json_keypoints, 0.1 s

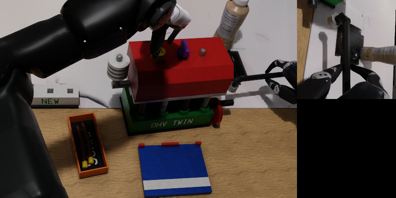R 596 -239 99, 61 45 -65, 68 13 72, 11, tips -1 97 169, -1 133 177, -14 100 120, -32 100 119, -50 103 119. L 513 69 257, 0 0 -100, 80 -59 0, 44, tips -1 93 167, -6 150 175, 7 102 116, 26 106 115, 44 111 111. Camera 6 217 759, 60 -17 -78, -7 -98 16
{"right": {"points": [523.0, -292.5, 177.1, 585.5, -240.8, 87.4, 606.9, -236.7, 110.2], "thumb": [-0.6, 97.4, 169.3], "index": [-1.0, 133.0, 176.9], "middle": [-14.3, 100.0, 119.8], "ring": [-32.0, 99.9, 119.4], "little": [-50.4, 102.8, 118.7]}, "left": {"points": [513.0, 68.9, 377.4, 538.9, 49.9, 257.5, 487.6, 87.9, 257.4], "thumb": [-1.4, 92.6, 166.5], "index": [-5.5, 150.3, 174.9], "middle": [7.3, 102.2, 116.1], "ring": [26.3, 106.3, 114.7], "little": [44.2, 110.6, 111.2]}}

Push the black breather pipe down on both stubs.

{"right": {"points": [498.2, -292.2, 194.9, 564.1, -239.8, 108.8, 577.7, -237.0, 123.3]}, "left": {"points": [504.9, 81.6, 376.2, 533.2, 59.9, 256.4, 476.9, 101.7, 256.0], "thumb": [-1.4, 92.7, 166.5], "index": [-5.4, 149.6, 174.8]}}
